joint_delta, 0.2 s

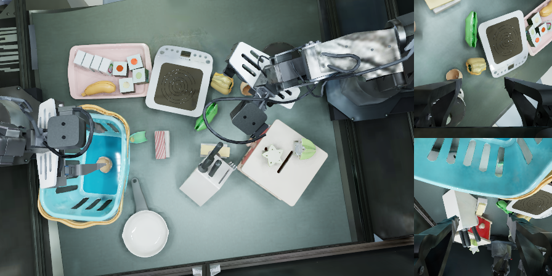R joints -23 -32 44 9 43 -28, 98 -177 199, 10 56 -82, -99 1 -12, 61. L joints 7 -14 31 -14 53 -41, -4 126 181, -15 -37 -92, -57 -72 38, 62. Camera 143 36 774, -6 1 -100, 13 99 0

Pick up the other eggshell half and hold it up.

R610476453457430518502 L449580483563575567501
